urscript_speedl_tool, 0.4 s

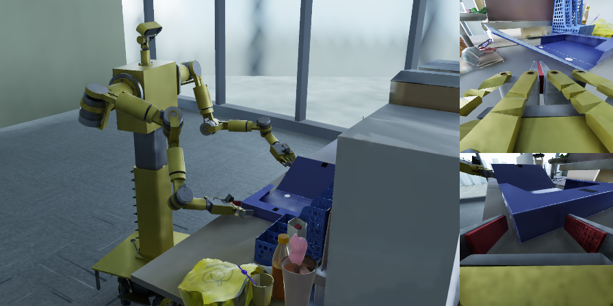R 78 914 1813, 84 30 45, 46 1 -89, 83. L 329 879 2180, 37 26 -89, -92 0 -38, 0. Base. Camera 941, 0 34 94, 100 0 0

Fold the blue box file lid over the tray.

speedl(in_tool([-0.003, -0.009, 0.023, 0.01, -0.01, -0.01]), a=5) # right
rq_move(0) # right
speedl(in_tool([-0.001, -0.003, 0.046, 0.01, -0.01, 0.01]), a=5) # left
rq_move(255) # left
set_base([0.000, 0.000, 0.000])
